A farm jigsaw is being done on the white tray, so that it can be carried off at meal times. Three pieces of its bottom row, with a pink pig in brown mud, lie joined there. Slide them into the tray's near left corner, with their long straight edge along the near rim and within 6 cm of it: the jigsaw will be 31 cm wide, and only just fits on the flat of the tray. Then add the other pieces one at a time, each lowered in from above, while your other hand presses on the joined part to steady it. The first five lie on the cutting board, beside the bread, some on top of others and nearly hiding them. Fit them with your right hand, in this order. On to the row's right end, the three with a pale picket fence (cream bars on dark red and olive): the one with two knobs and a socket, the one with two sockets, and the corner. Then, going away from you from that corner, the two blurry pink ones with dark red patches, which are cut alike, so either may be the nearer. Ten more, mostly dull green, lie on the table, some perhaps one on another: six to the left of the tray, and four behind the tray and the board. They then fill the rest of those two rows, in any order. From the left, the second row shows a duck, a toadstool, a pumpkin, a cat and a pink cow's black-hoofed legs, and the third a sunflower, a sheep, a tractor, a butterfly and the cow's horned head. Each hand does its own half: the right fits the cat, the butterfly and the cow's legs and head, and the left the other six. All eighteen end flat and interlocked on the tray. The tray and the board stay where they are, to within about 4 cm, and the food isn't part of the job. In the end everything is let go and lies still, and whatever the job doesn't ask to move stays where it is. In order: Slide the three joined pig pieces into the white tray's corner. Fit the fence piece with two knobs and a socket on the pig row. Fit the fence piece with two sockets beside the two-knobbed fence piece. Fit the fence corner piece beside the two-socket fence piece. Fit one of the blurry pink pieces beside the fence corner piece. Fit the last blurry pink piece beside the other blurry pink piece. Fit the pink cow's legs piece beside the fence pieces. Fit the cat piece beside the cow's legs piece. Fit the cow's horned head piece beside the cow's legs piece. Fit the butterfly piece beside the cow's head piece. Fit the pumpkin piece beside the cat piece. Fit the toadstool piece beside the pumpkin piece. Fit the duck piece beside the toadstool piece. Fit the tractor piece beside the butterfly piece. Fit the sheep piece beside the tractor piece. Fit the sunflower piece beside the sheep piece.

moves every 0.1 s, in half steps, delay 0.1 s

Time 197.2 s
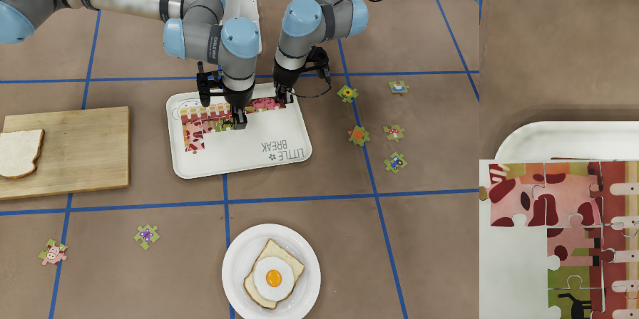C565 R510701374500600500482500598054 L542706392500600500520500402000

R502408501 L504502500
R502406501 L504502500
R502404501 L504502500
R502402501 L504502500
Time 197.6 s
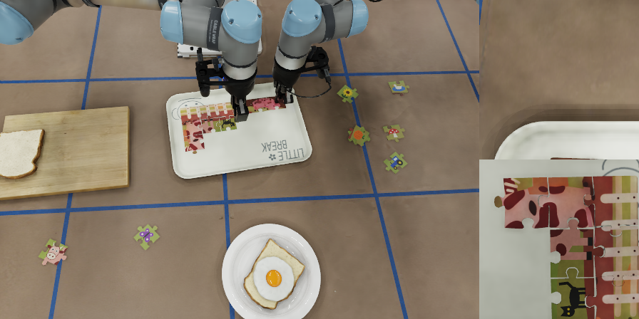C565 R510691374500600500482500598054 L542706392500600500520500402000

R502402501 L504502500
R502402501 L504502500
R502404501 L504502500
R502404501 L504502500
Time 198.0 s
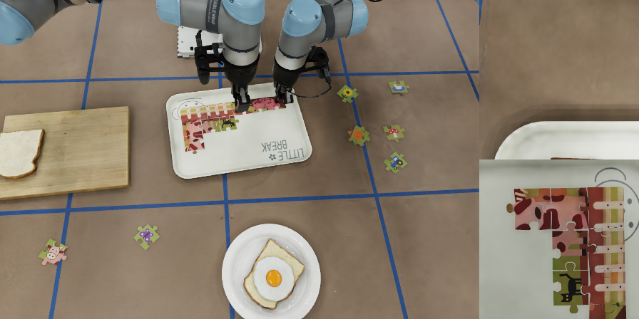C565 R510679374500600500482500598054 L542706392500600500520500402000

R502426501 L504502500
R502448501 L504502500
R500470500 L504502500
R500484500 L504502500
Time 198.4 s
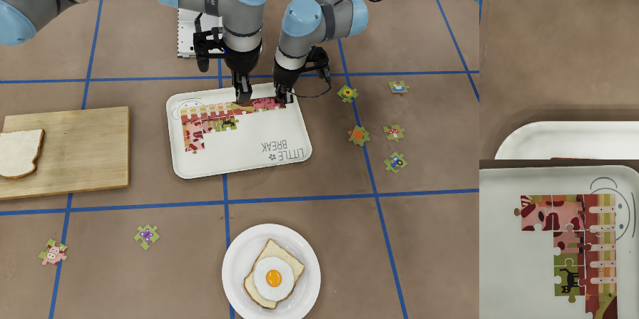C565 R510670374500600500482499598054 L542706392500600500520500402000

R501492498 L504502500
L504502500
L504502500
R502506501 L504502500
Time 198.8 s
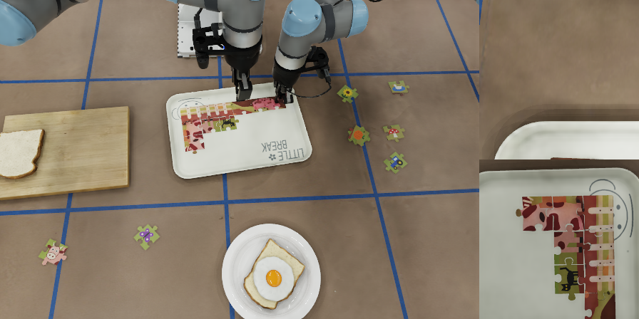C565 R510668374500600501482499598054 L542706392500600500520500402000

R502506501 L504502500
R500506500 L504502500
R500506500 L504502500
R499504502 L504502500
L504502500
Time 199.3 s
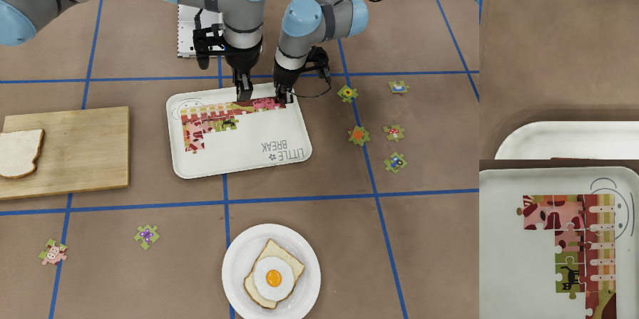C565 R510668373500600500482500598054 L542706392500600500520500402000

L504502500
L504502500
L504502500
L504502500
L504502500
R498500499500544500500 L504502500
R498500499500588500500 L504502500
R500498500500630500500 L504502500
R500498500500656500500 L504502500
